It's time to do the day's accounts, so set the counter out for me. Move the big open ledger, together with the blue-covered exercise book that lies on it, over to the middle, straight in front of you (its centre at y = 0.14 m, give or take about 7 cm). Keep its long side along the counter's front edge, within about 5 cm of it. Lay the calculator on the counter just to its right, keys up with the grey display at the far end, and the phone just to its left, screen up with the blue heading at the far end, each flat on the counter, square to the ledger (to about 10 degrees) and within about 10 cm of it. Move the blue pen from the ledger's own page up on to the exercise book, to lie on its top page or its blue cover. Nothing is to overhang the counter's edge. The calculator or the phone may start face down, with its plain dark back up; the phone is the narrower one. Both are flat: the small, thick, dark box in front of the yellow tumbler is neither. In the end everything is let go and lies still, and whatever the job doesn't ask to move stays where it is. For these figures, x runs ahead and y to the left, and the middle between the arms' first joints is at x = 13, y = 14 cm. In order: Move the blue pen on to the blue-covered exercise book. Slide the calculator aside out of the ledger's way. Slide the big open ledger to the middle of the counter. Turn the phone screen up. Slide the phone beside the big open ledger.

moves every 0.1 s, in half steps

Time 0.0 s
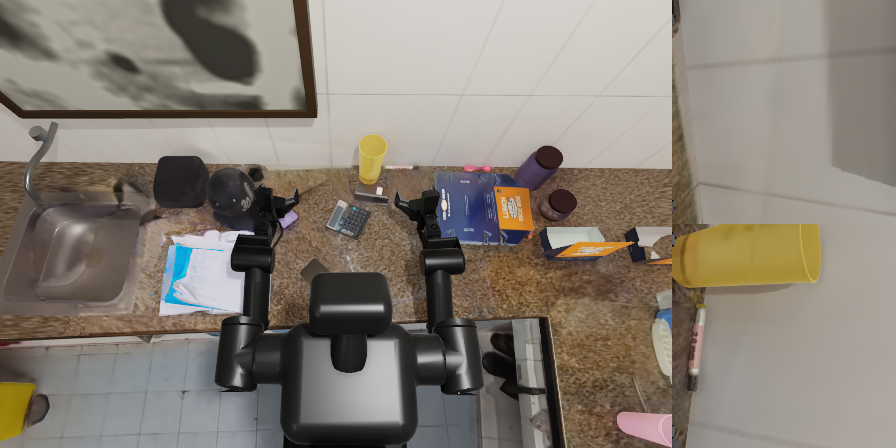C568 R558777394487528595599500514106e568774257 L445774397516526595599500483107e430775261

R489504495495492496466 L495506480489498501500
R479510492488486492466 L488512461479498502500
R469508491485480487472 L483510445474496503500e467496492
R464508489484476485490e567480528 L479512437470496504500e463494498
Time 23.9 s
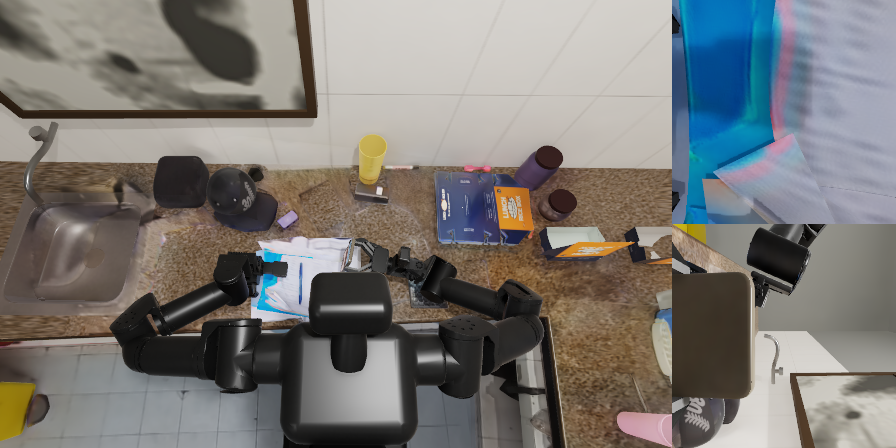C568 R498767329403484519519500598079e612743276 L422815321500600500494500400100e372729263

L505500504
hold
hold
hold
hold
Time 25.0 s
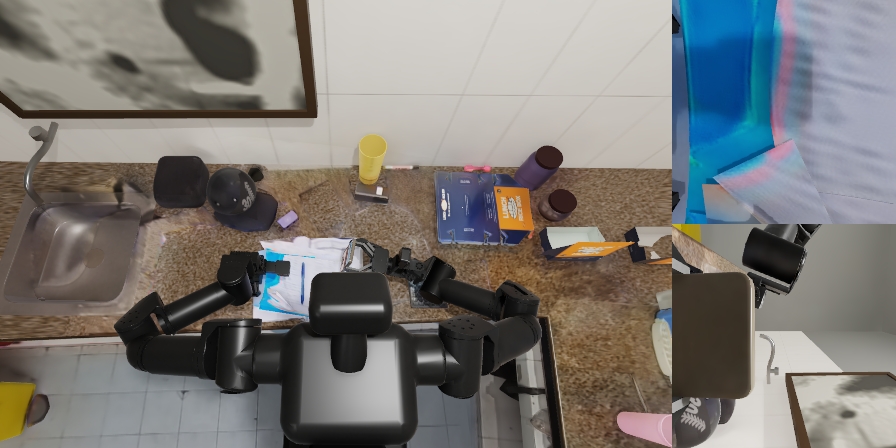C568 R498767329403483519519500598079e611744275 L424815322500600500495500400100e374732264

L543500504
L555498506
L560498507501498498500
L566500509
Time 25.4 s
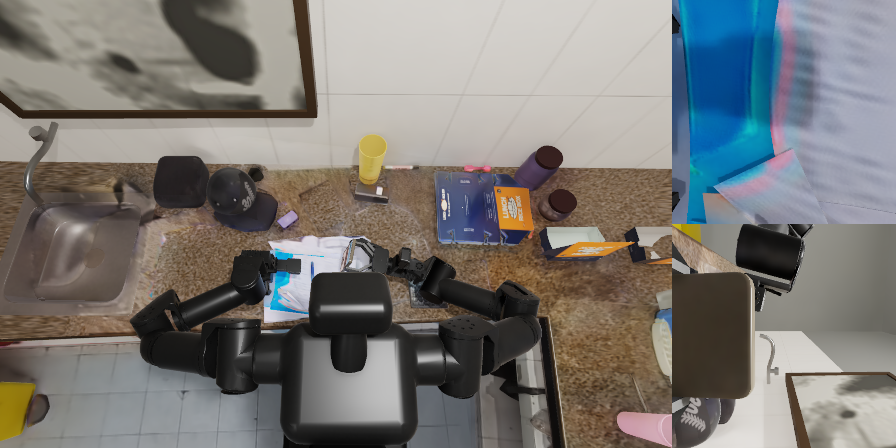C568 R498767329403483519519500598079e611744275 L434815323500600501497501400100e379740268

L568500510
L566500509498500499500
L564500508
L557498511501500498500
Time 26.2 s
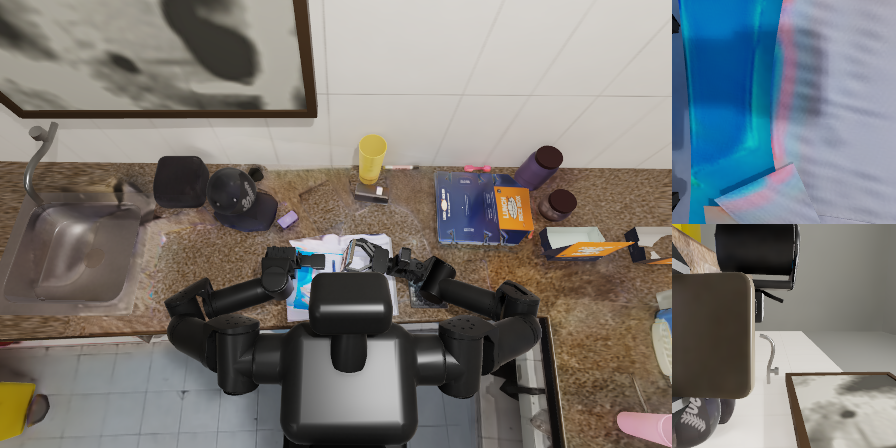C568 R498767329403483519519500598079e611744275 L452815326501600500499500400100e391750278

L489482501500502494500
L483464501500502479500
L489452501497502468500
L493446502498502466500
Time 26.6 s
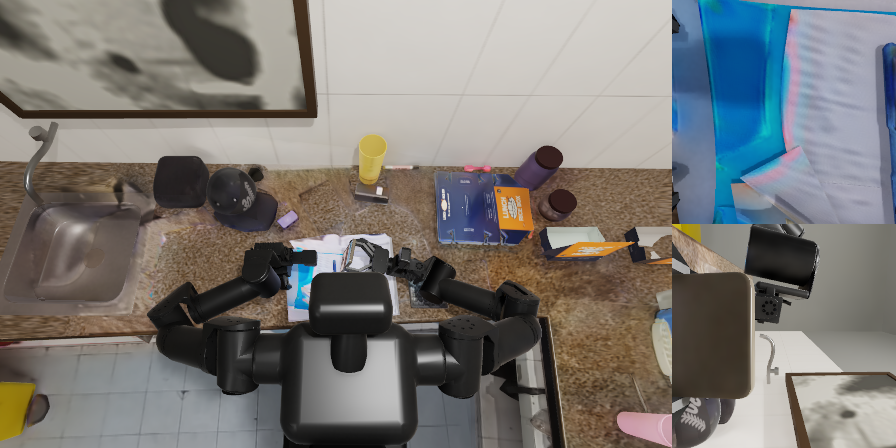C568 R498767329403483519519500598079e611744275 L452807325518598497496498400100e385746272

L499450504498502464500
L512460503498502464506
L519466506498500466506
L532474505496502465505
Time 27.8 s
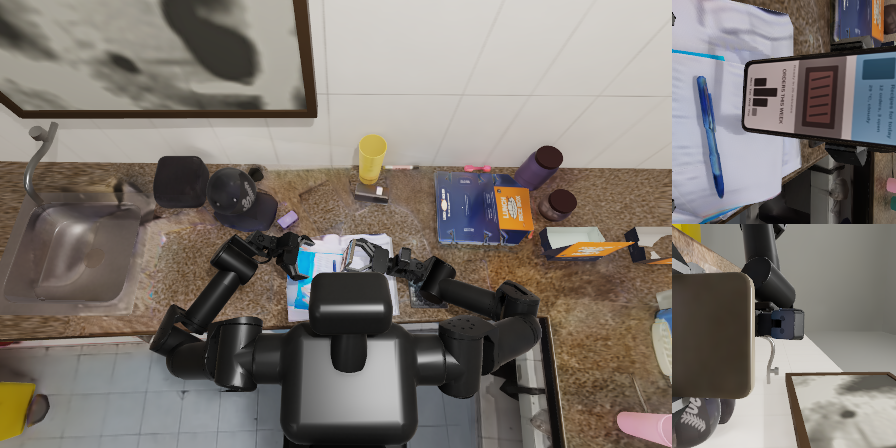C568 R498767329403483519519500598079e611744275 L477787328583554486486497401106e389754261

L548478508494502463500
L527488506496502478500
L526488505497502480500
L527486506498502479500
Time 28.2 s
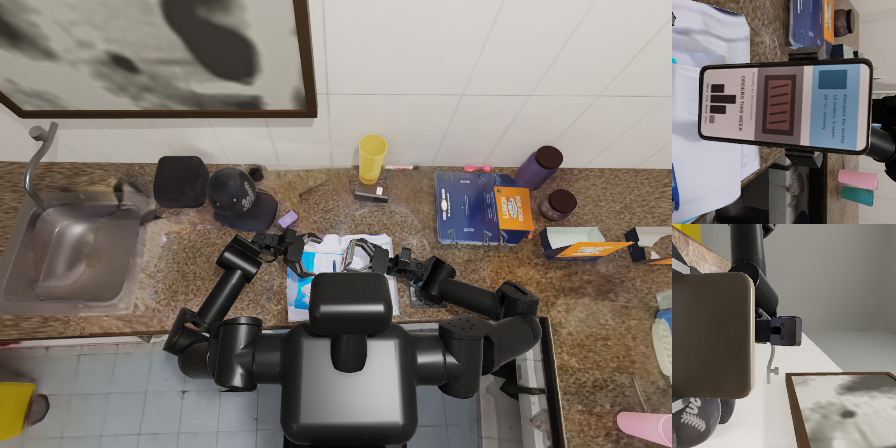C568 R498767329403483519519500598079e611744275 L484784330592537484483497401106e395760262

L529488502498502479500
L518492503498500487500
L514494502499500489500
L514494502499502489500
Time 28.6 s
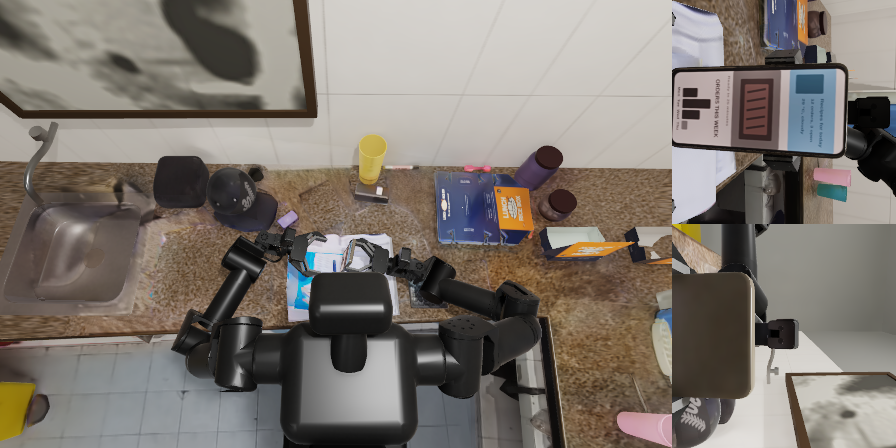C568 R498767329403483519519500598079e611744275 L488782330595527483482498402106e399762262

L515494500497502489500
L514494502499500489500
L514494502499500489500
L514496502498502491500
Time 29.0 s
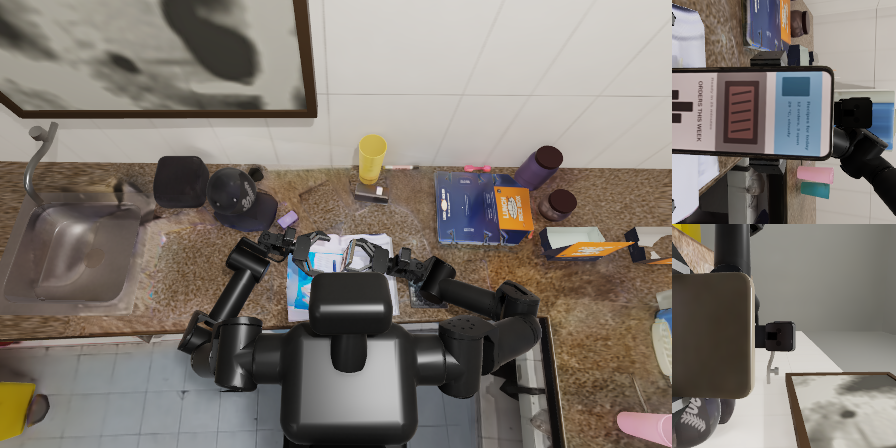C568 R498767329403483519519500598079e611744275 L491780330596519482481499402106e402764262

L508498500500502494500
hold
hold
hold
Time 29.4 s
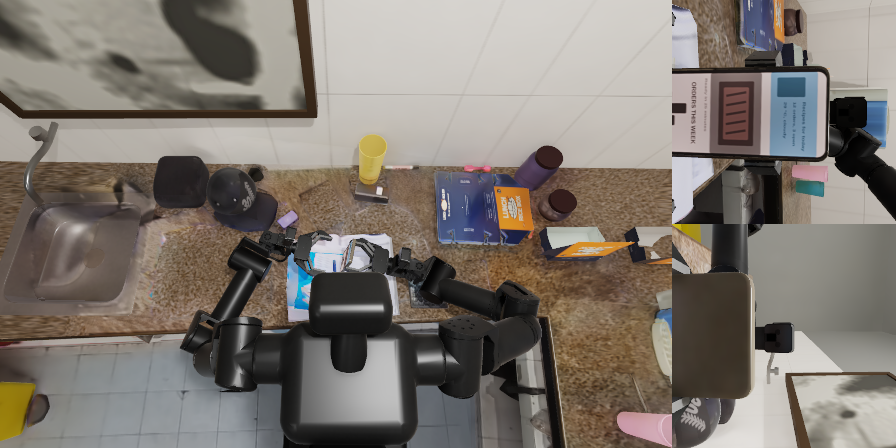C568 R498767329403483519519500598079e611744275 L492780330597517481481499402106e404765263

hold
L520504495
L540506491
L555506489
L555504489
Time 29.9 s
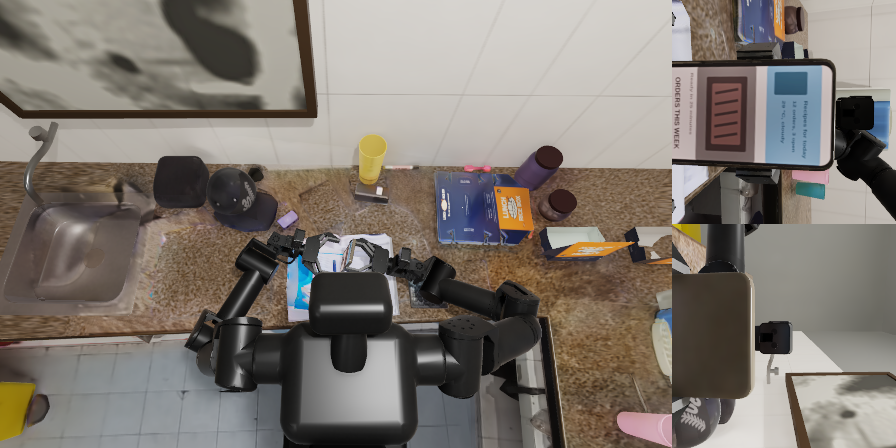C568 R498767329403483519519500598079e611744275 L499781329597517481481499402106e406766263

L545502490
L531500493
L515500498500500500460
L506500500502500501460
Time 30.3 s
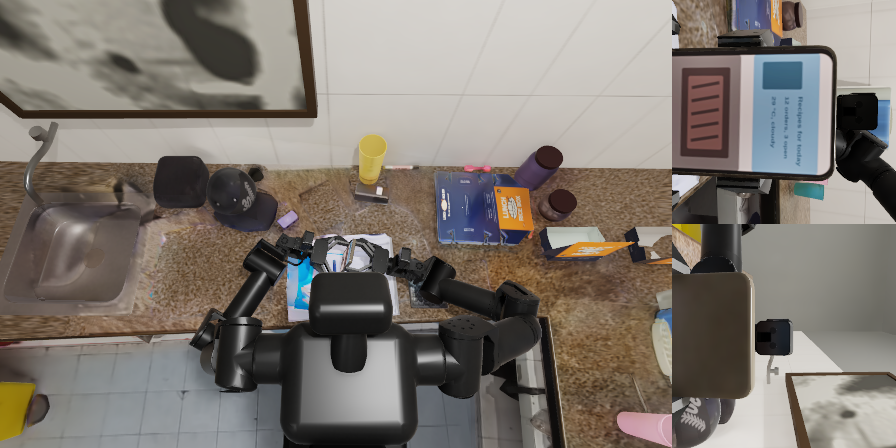C568 R498767329403483519519500598079e611744275 L504782328597517481481499402089e409768263

L501500502502498501460
L500498500500498500460
L500498500500500500460
L499500502500500500460
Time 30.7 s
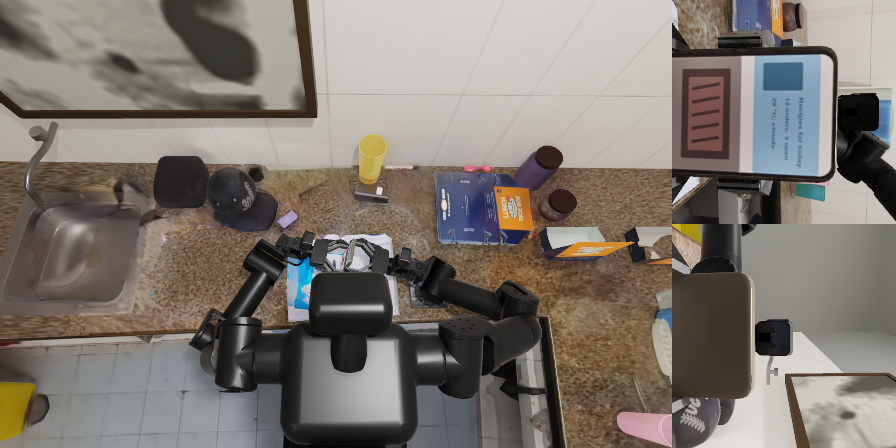C568 R498767329403483519519499598079e611744275 L504782328597517481481499402078e409768263

L501500502500500500460
R502500501500500500524
R500500500500500500524
R500500500500500500522
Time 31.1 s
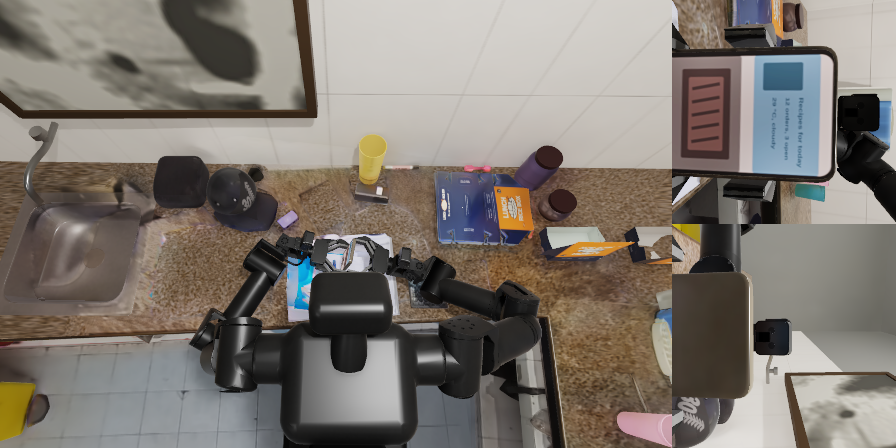C568 R499767329403482519519499598098e611744275 L504782328597517481481499402078e409768264

R501502498498498499508
hold
hold
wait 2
R520494495 L479496502499498502490
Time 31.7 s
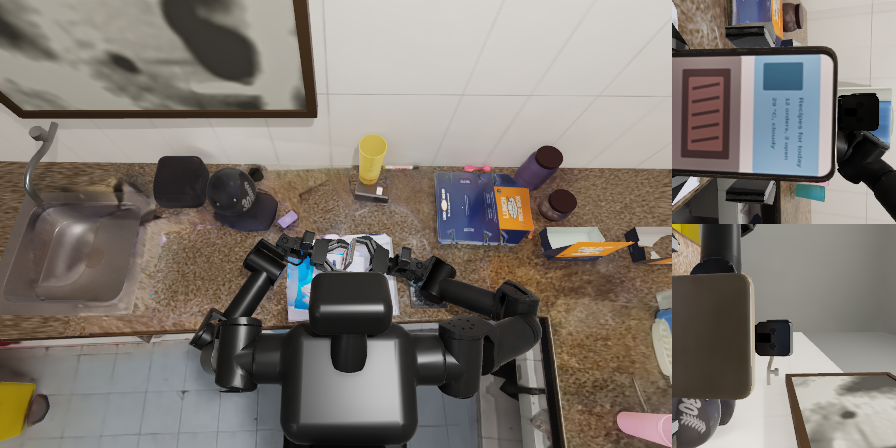C568 R499767329403483518519500598102e611744275 L505782328597517481481499402078e409768264

R540490493 L459494505497496503490
R557488492 L444498500490486512490
R562486487 L442504491484478518490
R551490490 L442506483483474522490e452474444
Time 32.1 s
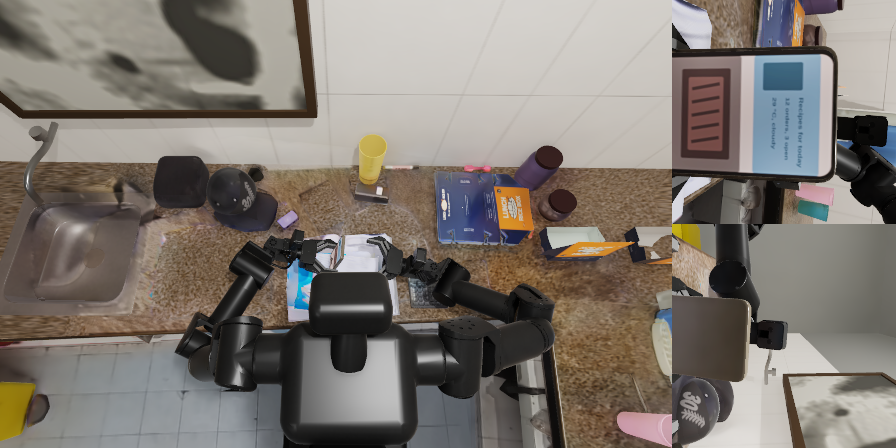C568 R510764327403483518518500598102e617738272 L494781328596525491494490401078e400763258

R538494492 L445506482483474522490e458474446
R518498495 L447504480483474522490
R507500498 L447506480481476522490
L447506480481476522490
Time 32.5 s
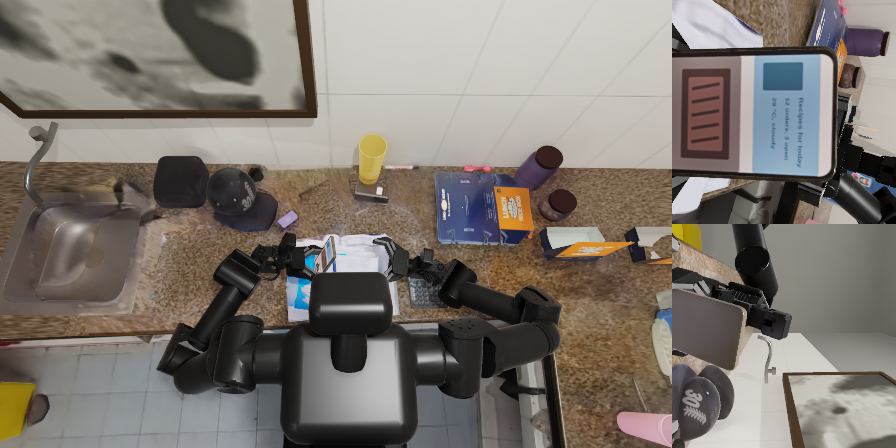C568 R513763326403483518518500598102e619736270 L484783326592540505515477404078e393758249

L446506484483474522490
L448506485483474522490
L449506483481474522490
L450508485483474522490
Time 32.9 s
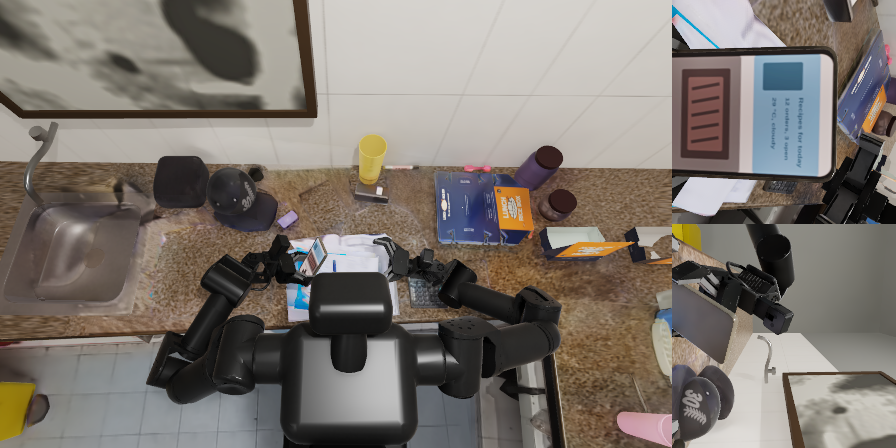C568 R513763326403483518518500598102e619736270 L473785323582555515538469413078e390755243

L451508488484476520490
L454508486484476520490
L453510490483474522490
L457510491484474520490
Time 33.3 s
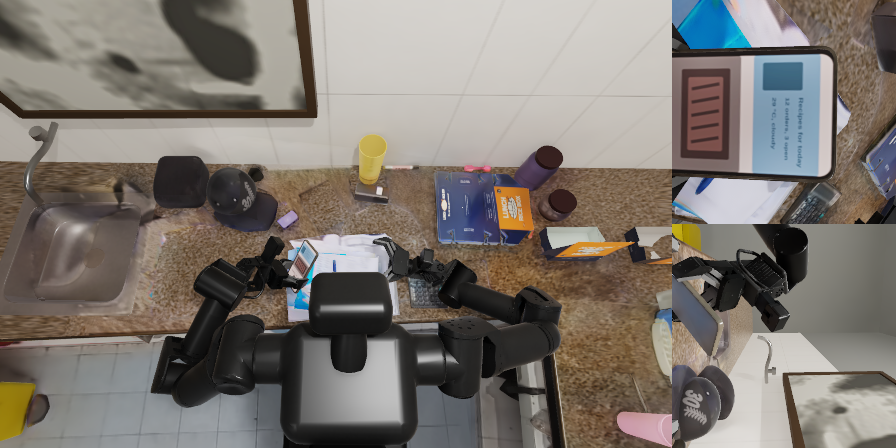C568 R513763326403483518518500598102e619736270 L463788320568570520558465426078e392757242

L456510495486474521490
L458512494486474521490
L448516499485472523490
L438524496480468525490e448454527
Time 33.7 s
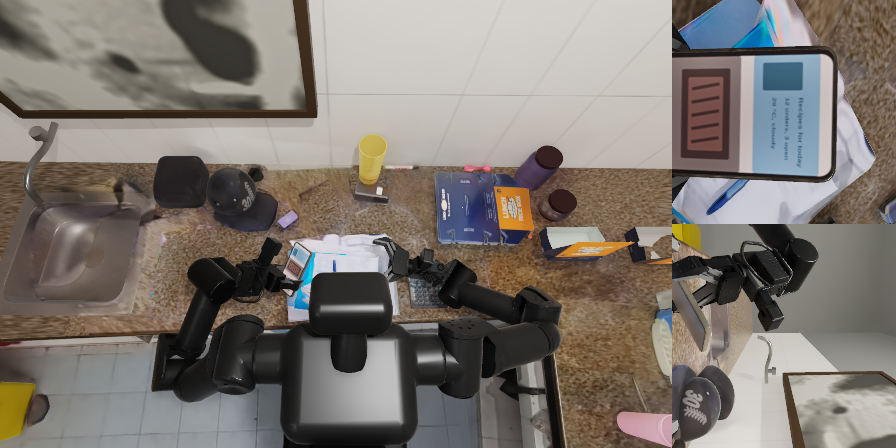C568 R513763326403483518518500598102e619736270 L457791318556580523573467440078e390755245

L433526495478466527490e441444522
L429530492475464528490e429424521
L429536487474464530490e427412520
L434542483474470530490
